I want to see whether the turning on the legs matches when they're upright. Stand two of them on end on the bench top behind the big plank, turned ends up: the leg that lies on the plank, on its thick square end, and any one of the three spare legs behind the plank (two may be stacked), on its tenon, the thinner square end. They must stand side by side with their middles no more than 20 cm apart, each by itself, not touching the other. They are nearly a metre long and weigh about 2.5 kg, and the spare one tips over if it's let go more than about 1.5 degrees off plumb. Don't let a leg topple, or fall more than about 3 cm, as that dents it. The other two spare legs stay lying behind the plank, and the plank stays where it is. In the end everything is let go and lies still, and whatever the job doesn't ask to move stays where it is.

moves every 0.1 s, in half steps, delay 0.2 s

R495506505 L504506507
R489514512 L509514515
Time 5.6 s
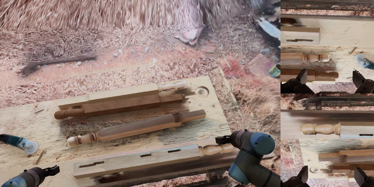C557 R590769359491589545401498485088 L378769324491588547401499484087

R472532528499496498500 L520532534500504502500
R459546539497492495500 L527546548498508501500
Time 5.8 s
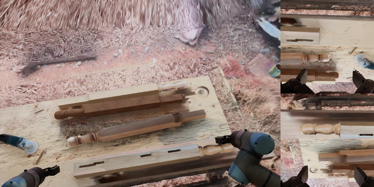C557 R589770360491589545401498485088 L378769325492588547401499484087

R441564555494478490500 L542564570495522503500
R430574565491468485500 L550574582495532505500
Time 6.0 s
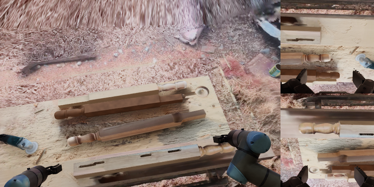C557 R587772362491589545401499483088 L380772327492588547401499485087

R423582571488456481500 L558584591492544508500
R420584573487450476500 L558584591492548508500
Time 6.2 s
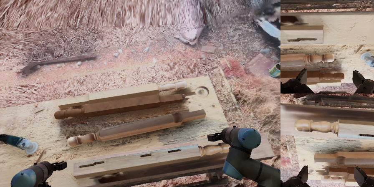C557 R582778367491590543403502476088 L383778334494588546400498492087

R420584573487448476500 L557584593492552508500
R418580574487448476500 L557584593492550508500
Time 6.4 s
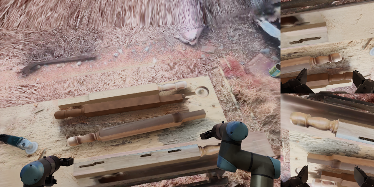C557 R573788375491593537409508459088 L390787344499590544401494510087

R418580574487450476500 L557584593492550508500
R418580574488450474500 L559582593492550508500
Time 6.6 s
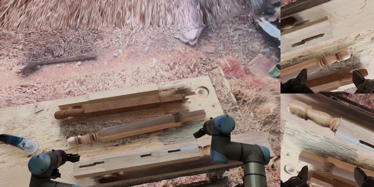C557 R565795382493595531418512444088 L395795353504591542404492526087

R420582575488450474500 L559580593492552508500
R420580573487448476500 L560580591492550508500
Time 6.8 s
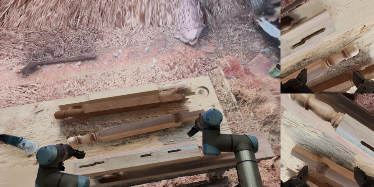C557 R558803389496596527429516431088 L400802361508592538409491541087

R422580573487448476500 L558580591492550508500
R422580573487446476500 L556582590492552508500
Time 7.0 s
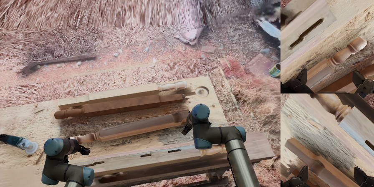C557 R551810396500597522443518420088 L406810369511593534417490556087

R426580572488446474500 L554580590491554510500
R429580571486446474500 L553580587491554510500
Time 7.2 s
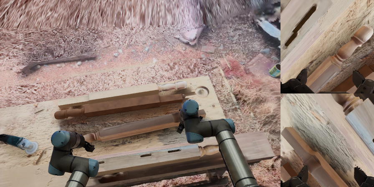C557 R544817402504598519458518411088 L411817377514595529428489568087

R436578567486446474500 L548578582491554510500
R439576565486444474500 L545578577490554508500
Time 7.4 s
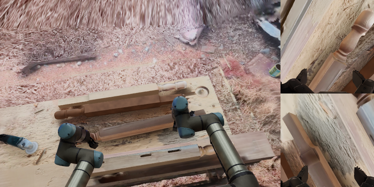C557 R537825409509598516476517405088 L416825385515596524441489580087

R448572561487448476500 L540572572490552508500
R453570558487452476500 L537572569492548508500
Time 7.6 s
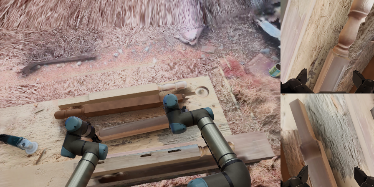C557 R532832415514598513494514401088 L420832392516597519456490589087

R467564551492468484500 L526564560495534505500
R474560545495478488500 L520560552497520503500
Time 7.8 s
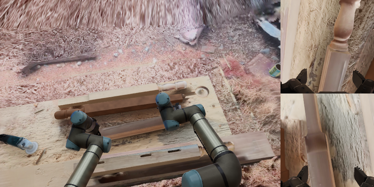C557 R527838420520597512511510401088 L423838399516598513471492595087

R486544532499492498500 L510544535498508501500
R492530523 L506532524
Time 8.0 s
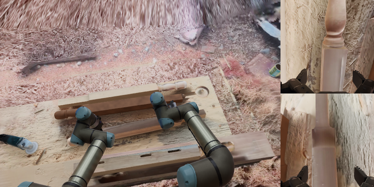C557 R525842423522597512518508402088 L425842403516598511477493597087

R498512510 L501514511
R500506506 L501506504
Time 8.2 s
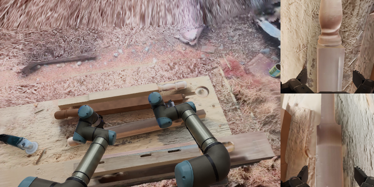C557 R524846426523597512520507402088 L425846406516598510479493598087

hold
hold
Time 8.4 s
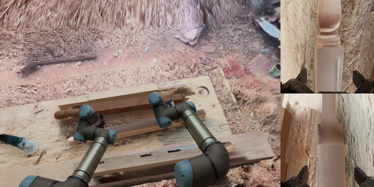C557 R524847427523597512520507402088 L426848406516598510479494598087

R500506502496500499500 L500506502498500500500
R501514502 L500514502496500499500
R502530500492500498500 L501530502492500500500
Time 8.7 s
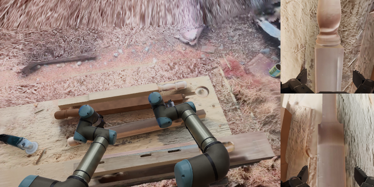C557 R524848427523597511520507402088 L426848406516598510479493598087

R502540499492500500500 L501542502492500500500
R502552499492500500500 L501552502492500500500
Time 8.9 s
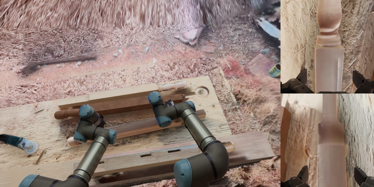C557 R524849427523597510520505402088 L426850407516598508479496598087

R502554500494500500500 L502556500
R502554500 L501554502
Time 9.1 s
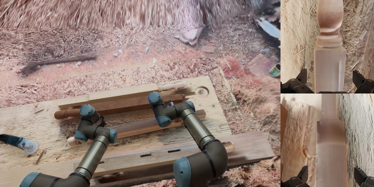C557 R524854427523597507520502402088 L426854407516599505479498598087

R502550499 L502552500498500500500
R502536499 L502540500
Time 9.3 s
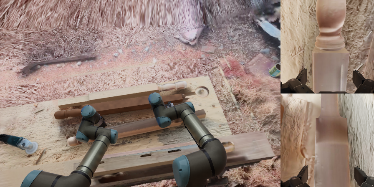C557 R524859428523597505520501402088 L426859407516599505479499598087

R502530499 L500530498
R500514498 L500514500
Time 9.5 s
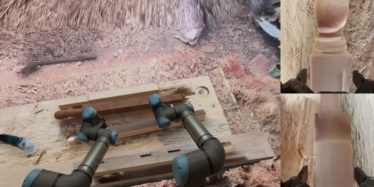C557 R524863428523597506520501402088 L426863407516599504479500598087

R500506498 L500506498
R500496498498500500460 L500498500500500500460
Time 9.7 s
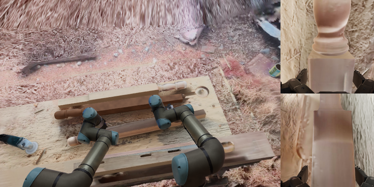C557 R524864428523597506520501402088 L426865407516599504479500598087

R500494498498500500460 L500494500500500500460
R500490498500500500460 L500492500500500500460
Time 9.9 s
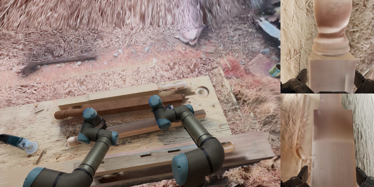C557 R524864427523597505520500402086 L426865407516599504479500598087

R500492498500500500460 L500488502500500500460
R500486498500500500460 L501488502500500500460
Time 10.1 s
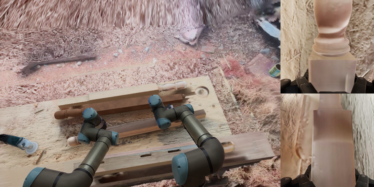C557 R524864427523597504520500402068 L426865407516599503479500598068

R500484500502500500460 L501486504500500500460
R500486500502500500460 L501488504502500499460
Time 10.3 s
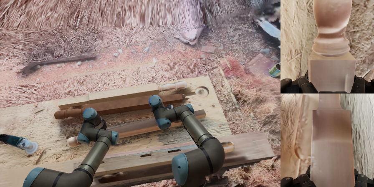C557 R524864427523597504520499402068 L426864406516599503480501598068

R500490500 L501490504
R500492500 L501492504
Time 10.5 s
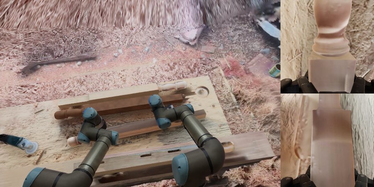C557 R524863427523597504520500402068 L426864406516599502480501598068

R500494500 L501492504
R500494502 L499492504
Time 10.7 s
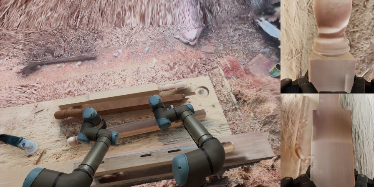C557 R524863427523597505520500402068 L426864406516599503480500598068

R500494502 L499492504
R500494502 L499492504
R500494500 L501494504
R500494500 L501494504
R500494500 L501494504
R500494500 L501494502
R500496500 L501494502
L501494502
L500496502
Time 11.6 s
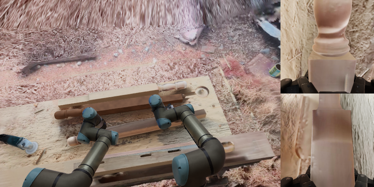C557 R524862427523597505520500402068 L426863407516599503480500598068

hold
hold
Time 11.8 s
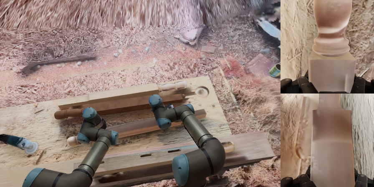C557 R524862427523597505520500402068 L426863407516599504480500598068

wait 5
R500496500 L500496502
R500494500 L500492502
R500484500500500502490 L500476502499500504490
R498476500499500504490 L498462501
R495458497500502508490 L496432501498502510490
